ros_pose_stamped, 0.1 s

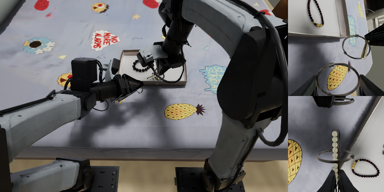R 335 -45 146, -12 23 -97, 89 46 0, 6. L 290 42 117, 41 -81 -42, -13 -50 85, 48. Camera -3 10 564, 50 1 -87, 1 -100 0
right_pose: {position: {x: 0.3352, y: -0.0449, z: 0.1460}, orientation: {x: -0.515, y: -0.847, z: -0.070, w: 0.112}}
right_gripper: {position: 0.0064}
left_pose: {position: {x: 0.2895, y: 0.0416, z: 0.1173}, orientation: {x: 0.840, y: 0.051, z: 0.217, w: 0.495}}
left_gripper: {position: 0.0478}

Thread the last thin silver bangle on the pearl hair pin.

right_pose: {position: {x: 0.3353, y: -0.0448, z: 0.1458}, orientation: {x: -0.515, y: -0.847, z: -0.071, w: 0.112}}
right_gripper: {position: 0.0013}
left_pose: {position: {x: 0.2924, y: 0.0369, z: 0.1412}, orientation: {x: 0.821, y: 0.022, z: 0.247, w: 0.514}}
left_gripper: {position: 0.0429}
